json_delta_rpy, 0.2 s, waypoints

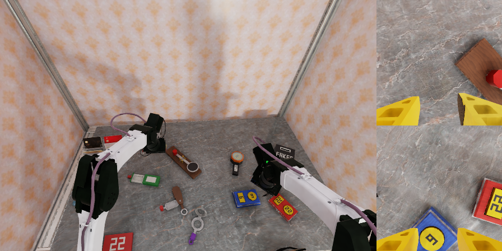R 284 -307 95, 29 -20 -94, -67 -74 -4, 35. L 499 131 79, 40 -5 -92, -2 -100 5, 33. Camera -49 8 800, 69 -3 -72, -6 -100 -1

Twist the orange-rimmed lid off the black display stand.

{"right": {"position": {"x": 32.5, "y": 26.6, "z": -1.5}, "rotation": {"roll": -7.2, "pitch": -8.5, "yaw": 8.4}, "grip": 0.38}, "left": {"position": {"x": 0.1, "y": -0.1, "z": -0.1}, "grip": 0.35}}
